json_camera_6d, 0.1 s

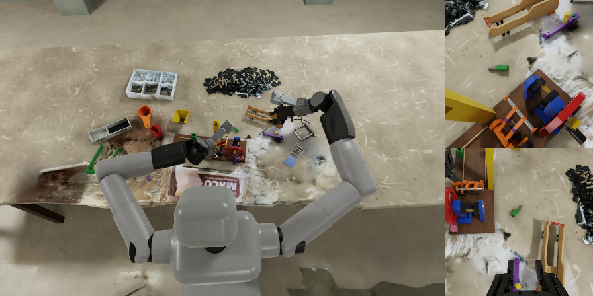R 225 -139 1165, -57 13 81, 22 -93 30, 31. L -17 7 1213, 29 -1 96, 69 69 -21, 0. Camera 1145, -1 -48 -88
{"right": {"position": [0.225, -0.139, 1.165], "rotation": [-0.794, -0.349, -0.498, 0.220, -0.928, 0.299], "gripper": 0.031}, "left": {"position": [-0.017, 0.007, 1.213], "rotation": [0.658, -0.724, -0.209, 0.694, 0.690, -0.207], "gripper": 0.000}}

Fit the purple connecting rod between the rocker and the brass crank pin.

{"right": {"position": [0.281, -0.115, 1.198], "rotation": [-0.763, -0.433, -0.480, 0.268, -0.887, 0.375], "gripper": 0.030}, "left": {"position": [-0.017, 0.007, 1.213], "rotation": [0.657, -0.724, -0.209, 0.694, 0.690, -0.206], "gripper": 0.000}}
